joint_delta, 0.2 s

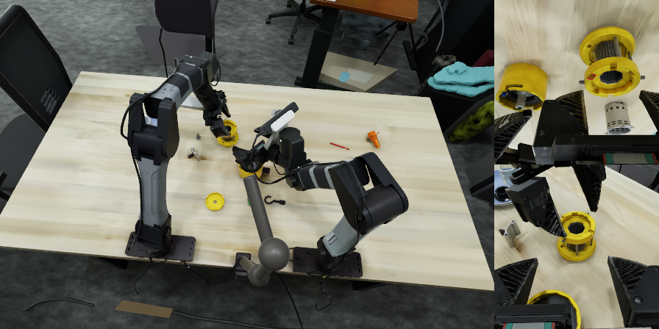R joints 29 93 32 39 -19 -8, 352 24 114, 60 72 -34, 77 -64 0, 92. L joints -11 122 106 -68 19 -109, 423 104 90, 4 -34 -94, 99 13 0, 74. Camera -170 -8 846, 50 3 -87, 9 -100 2

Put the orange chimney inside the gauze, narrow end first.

R478455507451510486460 L509474518491488507499
